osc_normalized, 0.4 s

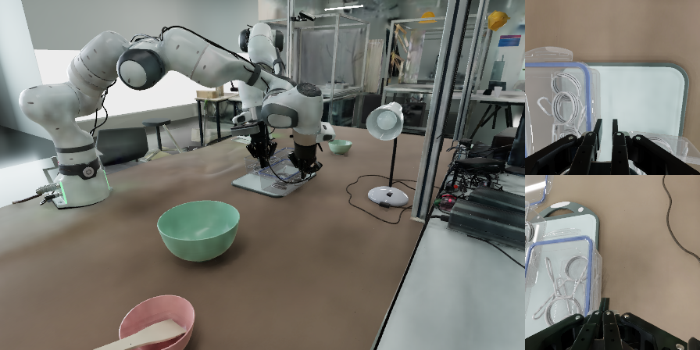R 600 -42 74, -21 40 -89, 98 3 -22, 1. L 429 -45 81, 21 1 -98, -98 -2 -21, 17. Camera 1078 -961 465, -55 76 -36, 81 58 -1

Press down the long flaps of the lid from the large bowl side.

[0.001, -0.002, -0.004, 0.000, 0.000, 0.000, 1.00, -0.004, 0.002, -0.001, 0.000, 0.000, 0.000, 0.62]
